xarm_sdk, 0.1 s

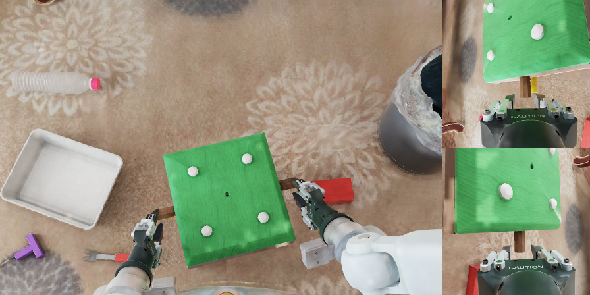R 400 -140 181, 63 33 -70, 68 19 70, 38. L 318 160 179, 73 -10 -68, -68 -19 -71, 37. Camera 106 14 1238, 34 1 -94, 4 -100 0
right.set_servo_cartesian([400.2, -139.6, 180.6, 135.0, -5.9, 111.5])
right.set_gripper_position(316)
left.set_servo_cartesian([317.9, 159.6, 179.3, -133.8, -12.0, -86.6])
left.set_gripper_position(311)

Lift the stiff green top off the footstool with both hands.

right.set_servo_cartesian([411.2, -134.0, 166.2, 134.9, -5.7, 111.4])
right.set_gripper_position(272)
left.set_servo_cartesian([331.0, 155.2, 165.3, -133.8, -12.0, -86.6])
left.set_gripper_position(271)
